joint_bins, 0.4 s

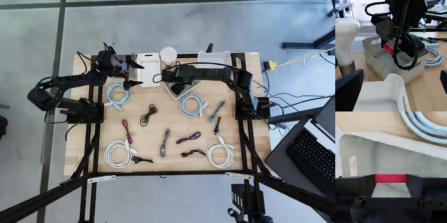R joints -16 124 96 -66 22 29, 177 -102 54, 33 -18 -93, -64 68 -36, 50. L joints 53 82 27 35 54 17, 175 144 163, -6 -97 -22, -100 7 -1, 80. Camera -164 16 924, 18 -1 -98, -2 -100 0

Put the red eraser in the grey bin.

127 129 124 134 128 127 29 128 128 128 128 128 128 255
